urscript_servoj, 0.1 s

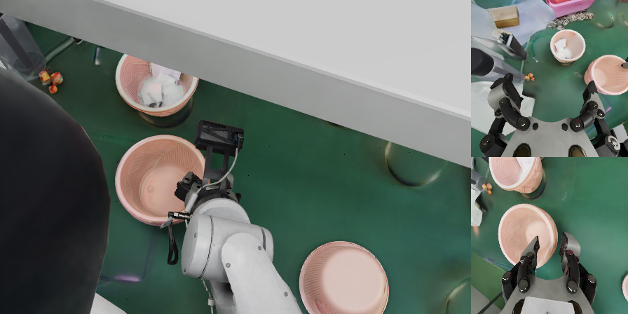R joints -70 -71 41 -112 -58 36 59, 359 37 114, 47 43 -77, 34 -89 -30, 42. L joints 68 17 -29 -132 3 15 13, 353 340 228, 77 -23 -59, -27 -96 3, 120. Camera 155 -126 949, 30 15 -94, 45 -89 0
servoj([-1.2304, -1.2400, 0.7074, -1.9466, -1.0207, 0.6296, 1.0323]) # right
rq_move(166) # right
servoj([1.1879, 0.2912, -0.5072, -2.3118, 0.0540, 0.2591, 0.2240]) # left
rq_move(1) # left

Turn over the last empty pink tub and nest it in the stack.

servoj([-1.1861, -1.2033, 0.7179, -2.0447, -1.0407, 0.6776, 1.1529]) # right
rq_move(150) # right
rq_move(0) # left
